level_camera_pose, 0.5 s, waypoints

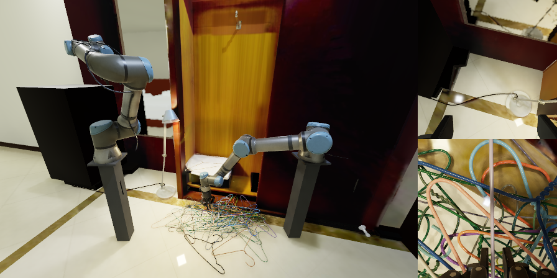R 10 1061 1135, 14 98 -11, 93 -9 35, 18. L -701 67 1307, -2 87 49, 100 0 3, 88. Camera 1149, 0 35 94, 100 -1 0
R502765534514598489593491535018 L325517577498587549600500503088

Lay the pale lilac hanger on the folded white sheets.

R503761533514598490593490535000
